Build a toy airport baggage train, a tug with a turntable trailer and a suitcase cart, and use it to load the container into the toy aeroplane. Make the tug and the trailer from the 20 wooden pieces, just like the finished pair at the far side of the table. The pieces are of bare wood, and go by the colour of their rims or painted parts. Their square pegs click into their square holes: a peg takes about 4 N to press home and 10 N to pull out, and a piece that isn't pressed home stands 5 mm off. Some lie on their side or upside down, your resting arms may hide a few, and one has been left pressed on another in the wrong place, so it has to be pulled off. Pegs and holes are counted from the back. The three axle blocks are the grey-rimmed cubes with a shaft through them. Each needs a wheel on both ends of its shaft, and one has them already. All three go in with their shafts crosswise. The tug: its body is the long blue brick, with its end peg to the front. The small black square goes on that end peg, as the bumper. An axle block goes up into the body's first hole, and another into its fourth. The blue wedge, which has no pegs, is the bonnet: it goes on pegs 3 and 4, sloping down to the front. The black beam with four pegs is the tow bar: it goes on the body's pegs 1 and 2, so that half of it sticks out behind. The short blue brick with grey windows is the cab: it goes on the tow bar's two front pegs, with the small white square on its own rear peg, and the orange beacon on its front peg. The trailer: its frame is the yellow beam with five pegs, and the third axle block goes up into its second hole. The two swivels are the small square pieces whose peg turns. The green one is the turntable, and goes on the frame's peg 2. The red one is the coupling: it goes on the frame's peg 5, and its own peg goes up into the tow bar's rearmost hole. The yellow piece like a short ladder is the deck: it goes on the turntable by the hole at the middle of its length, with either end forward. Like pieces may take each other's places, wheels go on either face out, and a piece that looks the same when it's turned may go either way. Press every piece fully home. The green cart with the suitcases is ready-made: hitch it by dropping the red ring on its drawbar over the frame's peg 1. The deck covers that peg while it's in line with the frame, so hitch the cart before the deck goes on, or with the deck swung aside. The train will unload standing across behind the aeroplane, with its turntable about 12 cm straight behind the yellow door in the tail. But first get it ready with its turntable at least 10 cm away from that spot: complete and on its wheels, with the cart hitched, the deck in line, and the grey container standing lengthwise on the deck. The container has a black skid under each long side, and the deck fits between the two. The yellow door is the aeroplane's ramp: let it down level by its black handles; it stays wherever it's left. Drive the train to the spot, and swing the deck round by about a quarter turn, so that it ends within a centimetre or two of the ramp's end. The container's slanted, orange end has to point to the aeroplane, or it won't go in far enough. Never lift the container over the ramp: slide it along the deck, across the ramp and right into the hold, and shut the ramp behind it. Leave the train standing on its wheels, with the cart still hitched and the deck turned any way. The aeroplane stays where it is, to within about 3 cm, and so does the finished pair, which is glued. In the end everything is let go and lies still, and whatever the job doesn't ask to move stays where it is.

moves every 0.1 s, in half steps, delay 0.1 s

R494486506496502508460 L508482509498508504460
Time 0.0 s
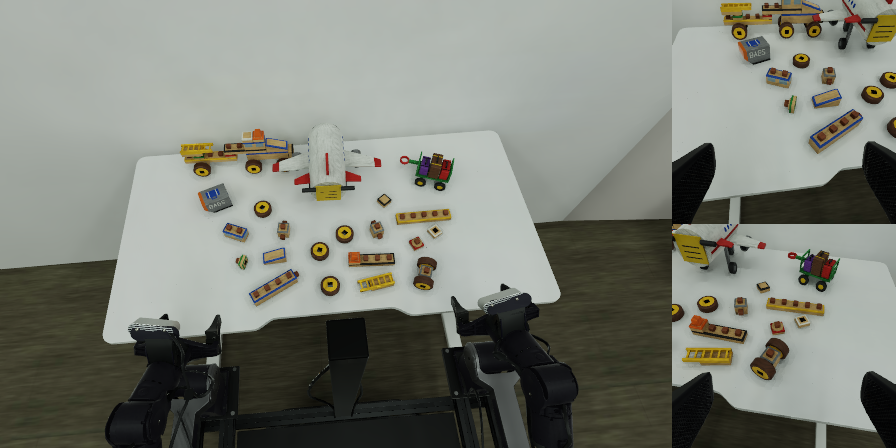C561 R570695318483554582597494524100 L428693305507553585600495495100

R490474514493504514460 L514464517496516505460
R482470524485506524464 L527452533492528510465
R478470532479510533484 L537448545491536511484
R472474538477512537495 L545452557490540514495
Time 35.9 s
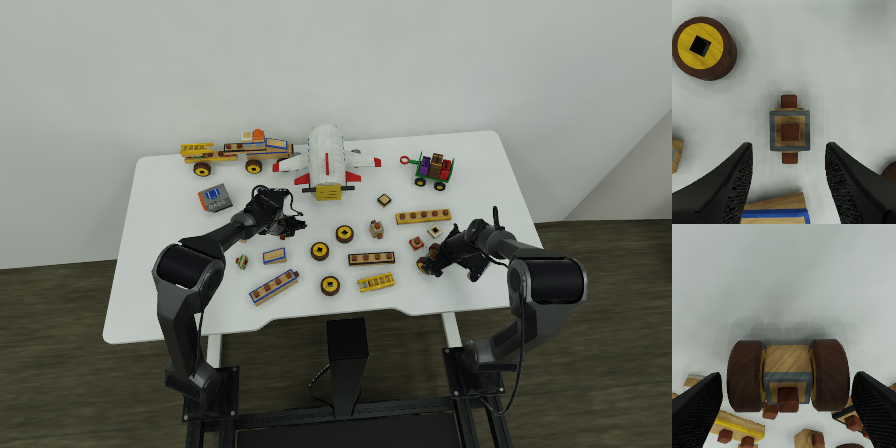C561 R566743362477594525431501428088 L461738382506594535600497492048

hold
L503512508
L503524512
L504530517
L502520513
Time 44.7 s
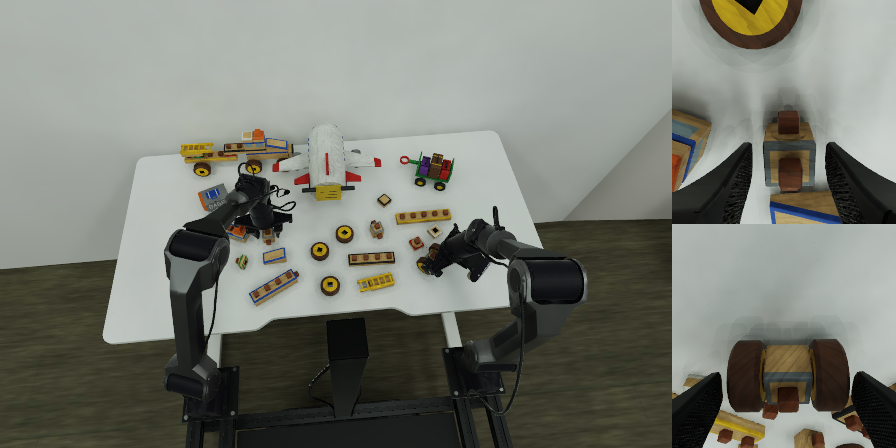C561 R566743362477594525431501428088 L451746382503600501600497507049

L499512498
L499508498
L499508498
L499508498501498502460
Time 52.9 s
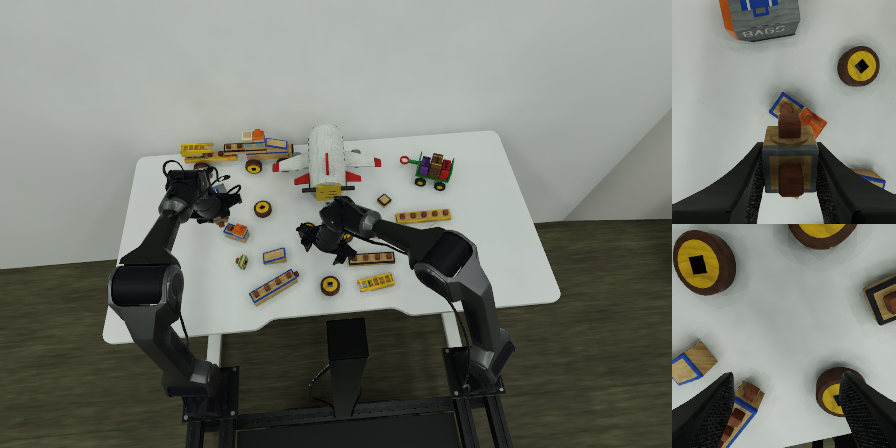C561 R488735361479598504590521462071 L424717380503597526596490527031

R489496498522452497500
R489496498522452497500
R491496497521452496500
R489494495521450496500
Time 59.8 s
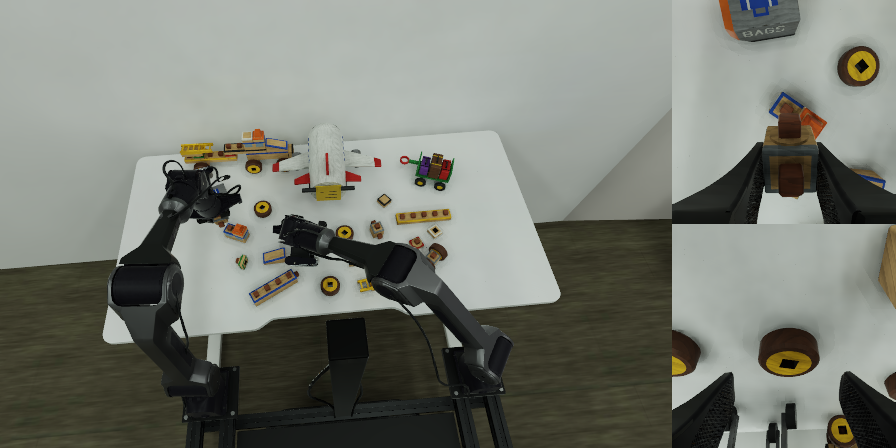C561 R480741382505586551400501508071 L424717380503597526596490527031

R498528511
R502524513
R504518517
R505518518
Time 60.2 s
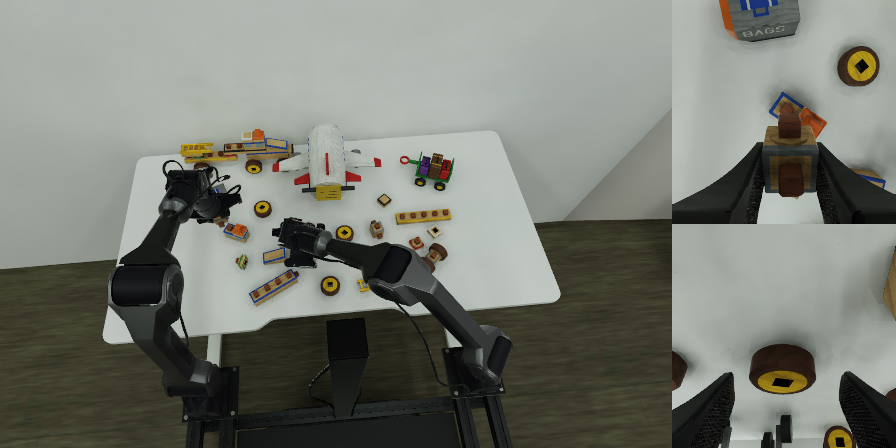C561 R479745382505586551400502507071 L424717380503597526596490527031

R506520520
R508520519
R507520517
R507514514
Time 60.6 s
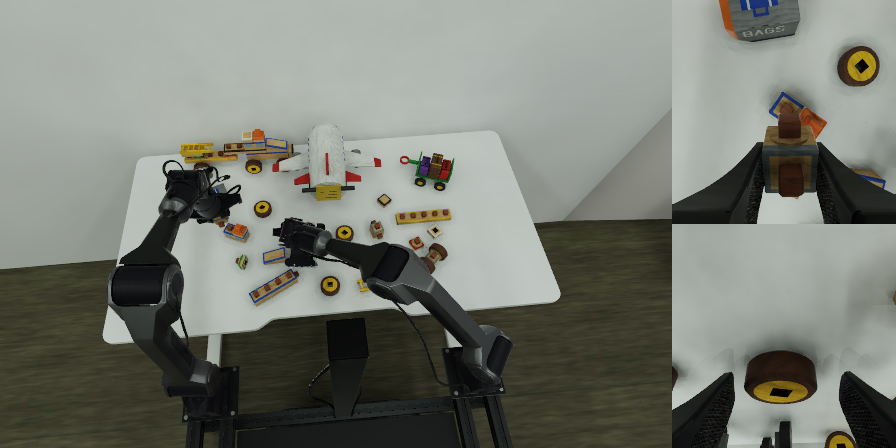C561 R479748384505586551400502507071 L424717380503597526596490527031

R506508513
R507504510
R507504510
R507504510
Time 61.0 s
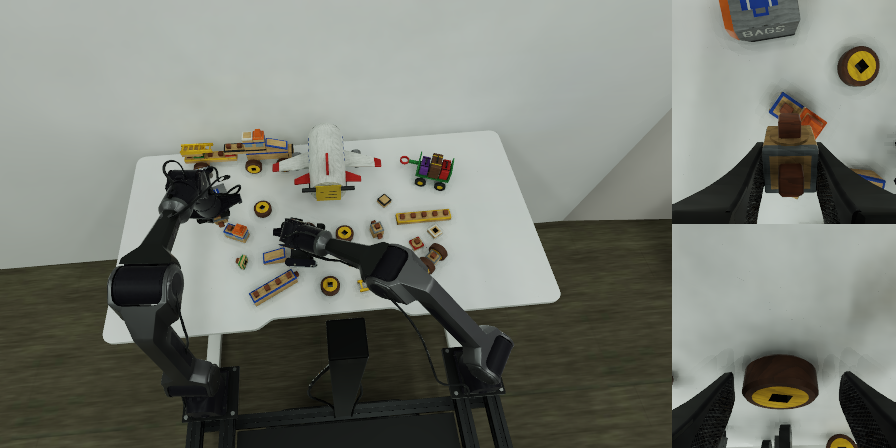C561 R479749385505586551400502507071 L424717380503597526596490527031

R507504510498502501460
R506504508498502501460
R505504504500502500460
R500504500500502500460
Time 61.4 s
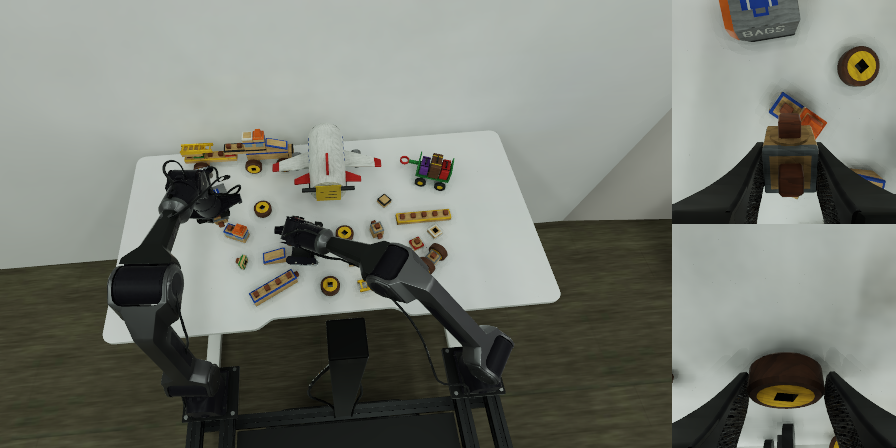C561 R479749386505586551400501508051 L424717380503597526596490527031

R499502498498500501460
R501502497500500500460
hold
hold
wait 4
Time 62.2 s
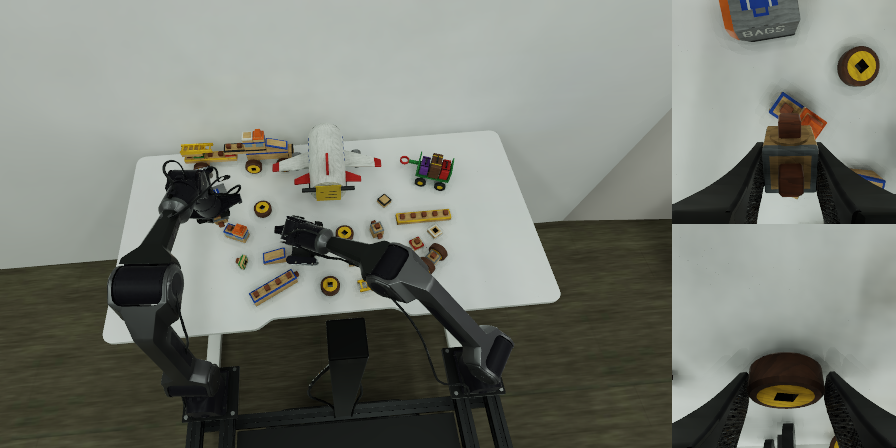C561 R479749386505586551400501508051 L424717380503597526596490527031

hold
R499472496499502503490
R498442494501504504490
R498444494
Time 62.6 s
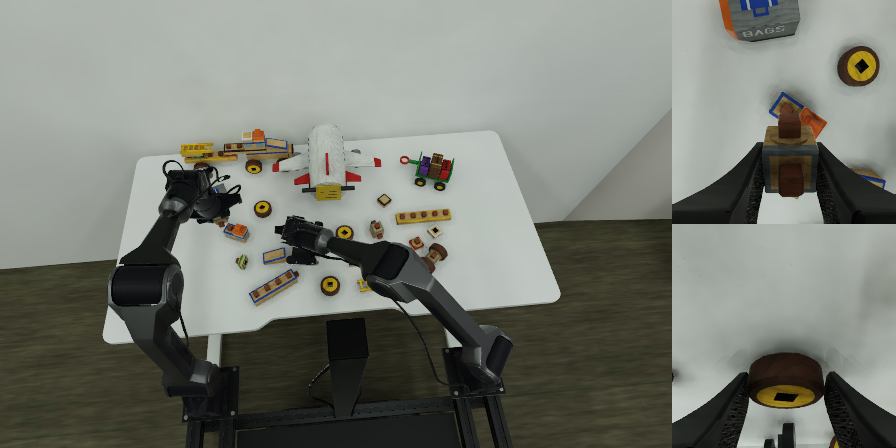C561 R479748386505586551400501508051 L424717380503597526596490527031

R496426491505512516490
R494414487508520526490
R494432487507518524490
R493428486506518527490 L521490498502494492490
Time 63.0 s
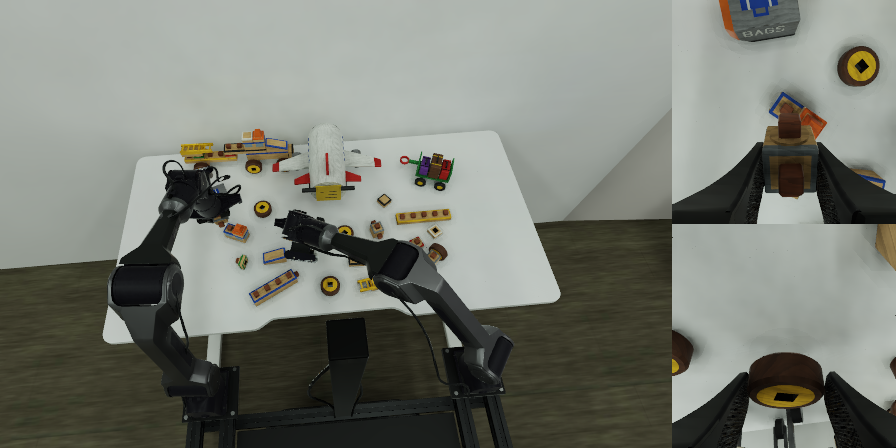C561 R480739385502585552402493516051 L424717380503597526596490527031

R493424483507520532490 L538482496506488484490
R497416478508524538490 L559478492508480473490
R495410474509526542490 L573480488508476466490
R498412472507526543490 L579486486506472462490
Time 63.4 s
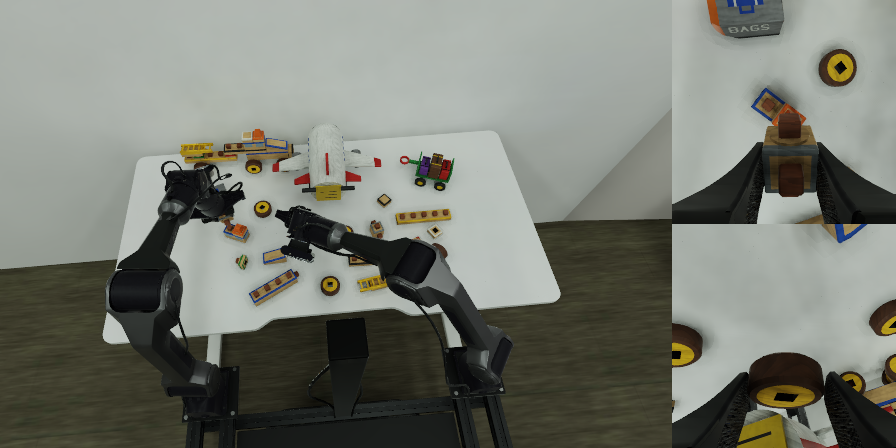C561 R481729382495583555407476528051 L430713379509595530593481532031

R500414471506526542490 L579488486506470462490
R502418470504524543490 L577488485503470462490
R503420469503524544490 L574488485503470462490
R505424468501524545490 L569486485503470462490
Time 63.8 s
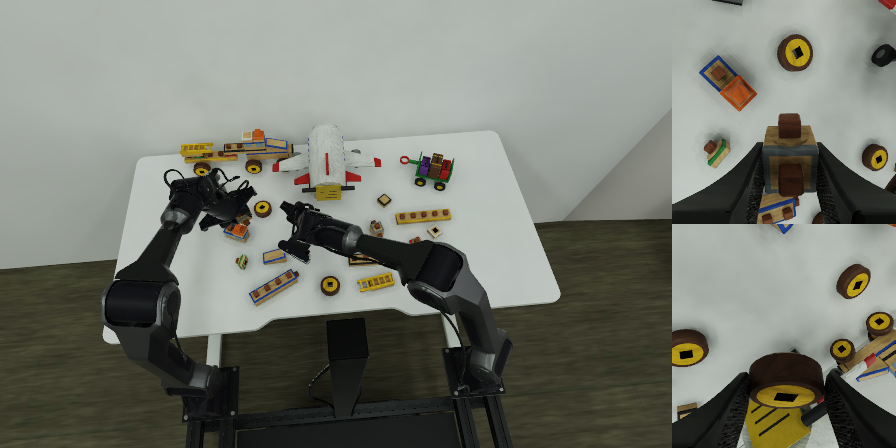C561 R482717377486580559420456541051 L441710377523591535581462545031

R507428467500524543490 L567486485501468461490
R507430464498522544490 L564486484499468462490
R509432463496522545490 L560486482498468461490
R509436463496520545490 L557486481496468462490
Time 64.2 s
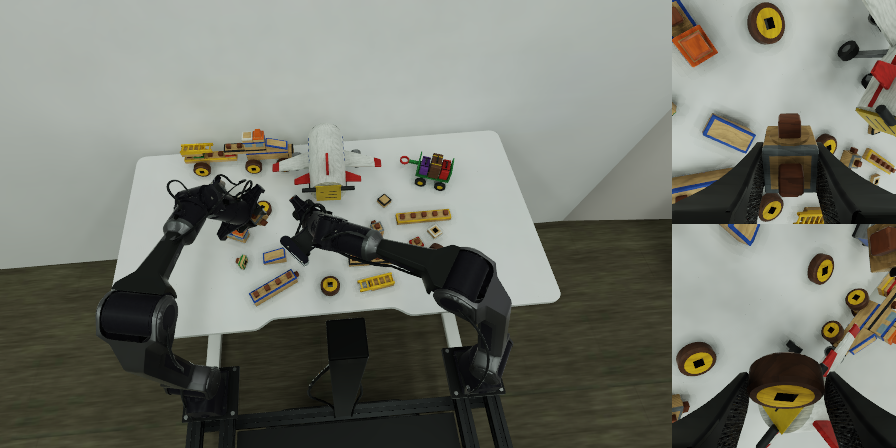C561 R484708371477576560438440552051 L451707374535584541562447557031

R511438462495520547490 L554484481496468462490
R510442460495520547490 L550484481495468463490
R507444460492518546490 L547486481493468464490
R499452462493516543490 L544486480492468462490
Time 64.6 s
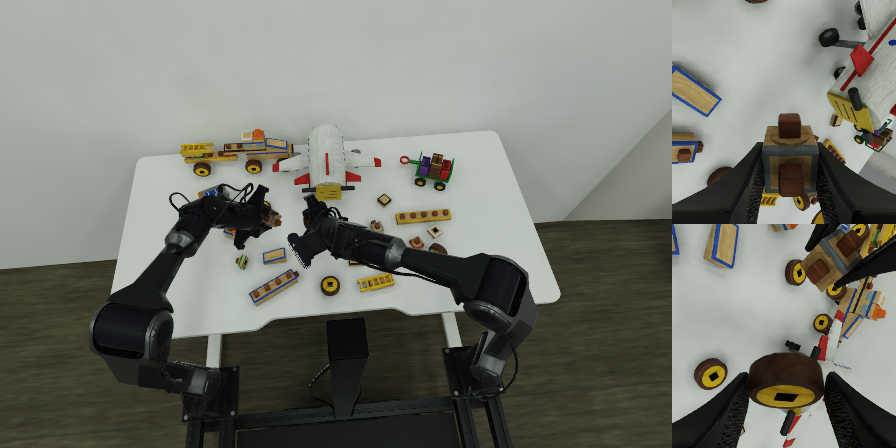C561 R487700364467572561461430560051 L460704370544577546540437567031

R491460468492514542490 L542486480490468463490
R488470479494508528490 L537488480488470464490
R491478489498502516490 L532490483489474469490
R492482496503500508490 L526494485491478475490
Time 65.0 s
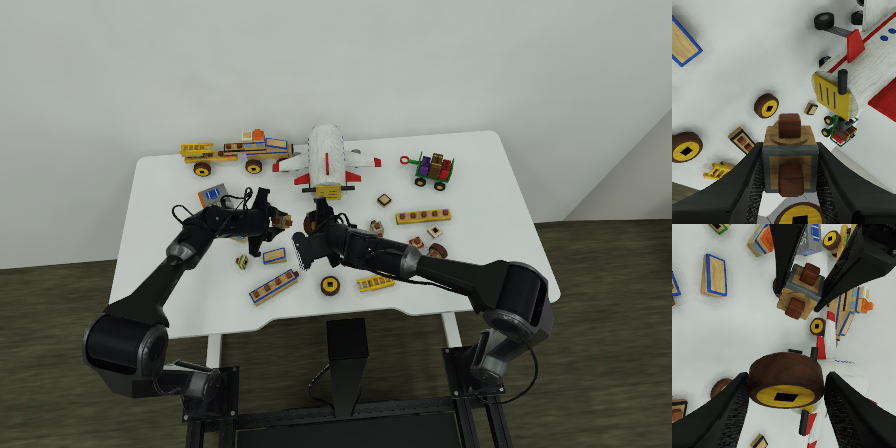C561 R487697360459568561479428566051 L466701367551570550515436575031

R493484497 L521496488494484480490
R494482499 L518496491495486484490
R494482499 L515498490497490488490
R494484499 L515498490495490489490
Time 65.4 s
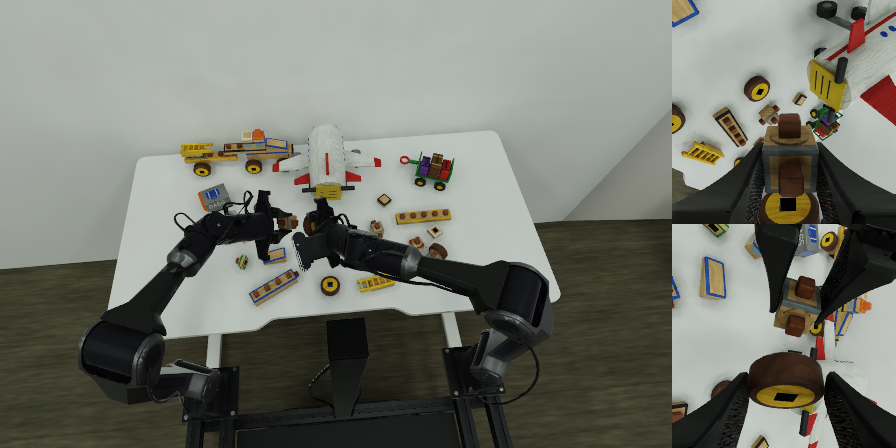C561 R486696360459567561480427566051 L469700365554566552502437578031

R494488499 L515500490495490489490
R497490499 L512500492496492491490
R498492501 L507502496497494495490
R498494501 L503506498
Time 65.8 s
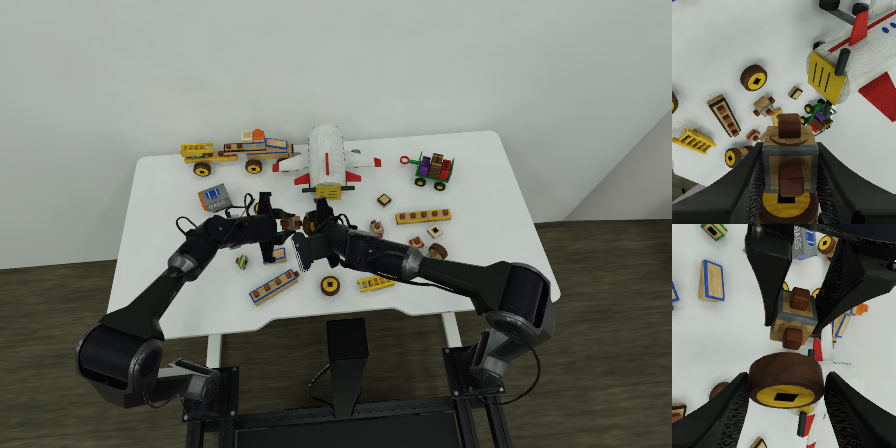C561 R486695359458566562481427565051 L472699363555564553496438579031

R498496501 L502506499
L500506500
L500506500
L499506498
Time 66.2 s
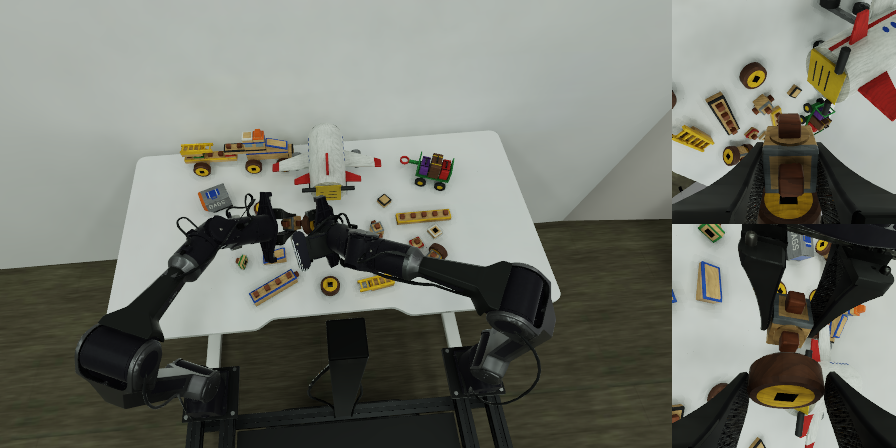C561 R486695359457566562481427565051 L472698363555564554494439579031

L499506498
L499506498
hold
hold
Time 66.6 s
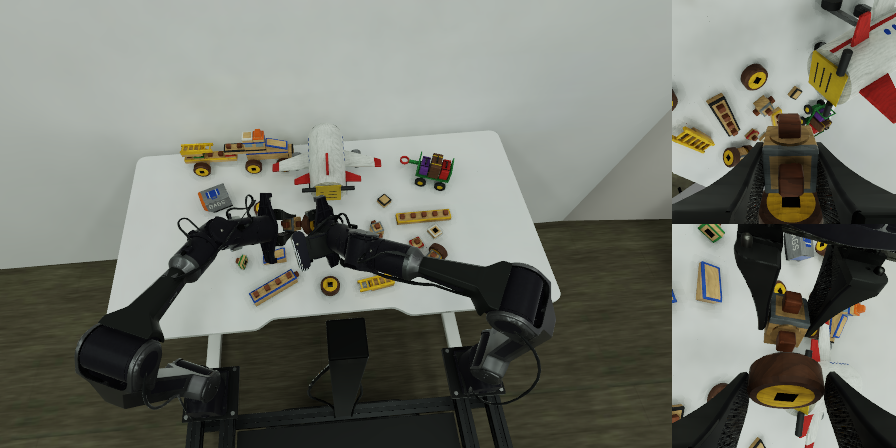C561 R486695359457566562481427565051 L472699363555564554494439579031

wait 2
R494502499499498498490
R487502499
R483506499499496498490
R484512498
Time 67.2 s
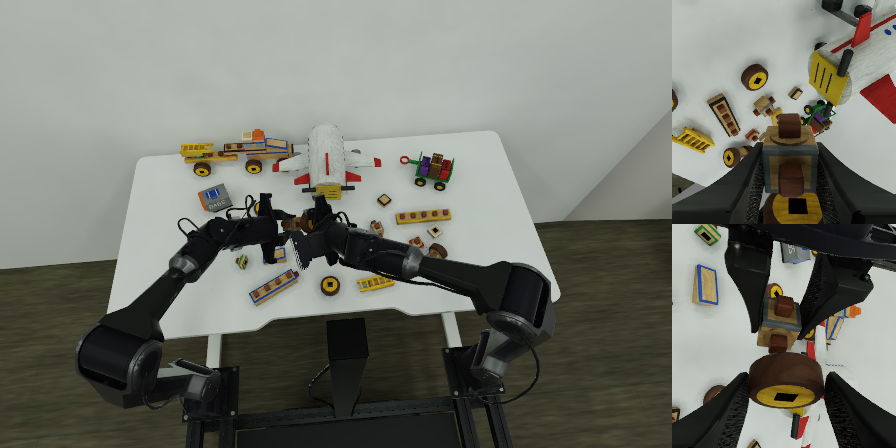C561 R485693360456565562481426564051 L472699363555564554494439579031

R487518499
R489518498
R492516498
R494514499
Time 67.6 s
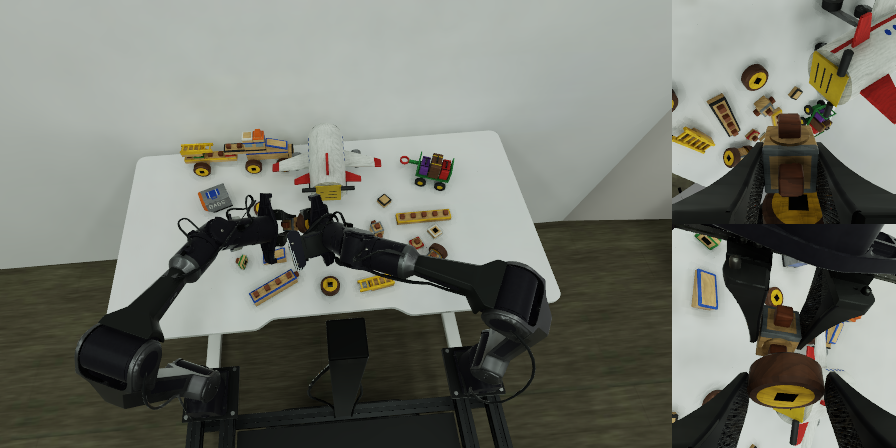C561 R483694360456565562480426564051 L472699363555564554494439579031

R496512498
R497512499
R497512499
R499510498
R499506498
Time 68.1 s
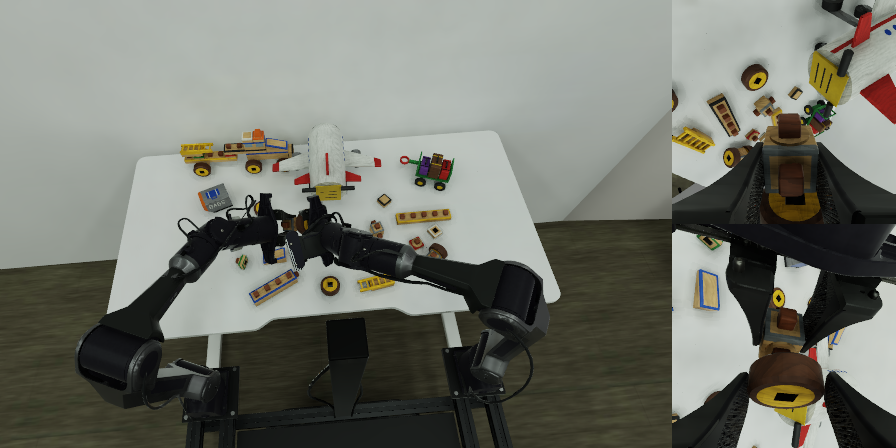C561 R482695360456566561480427565051 L472699363555564554494439579031

hold
hold
hold
hold
